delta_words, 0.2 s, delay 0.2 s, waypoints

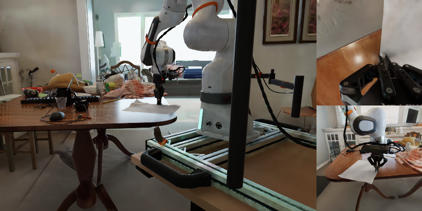R 6 294 1478, 0 100 1, -32 0 -95, 9. Camera 309, 0 21 98, 100 0 0

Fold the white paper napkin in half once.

R right 1 up 9 near 5 tipaway 0 close 9
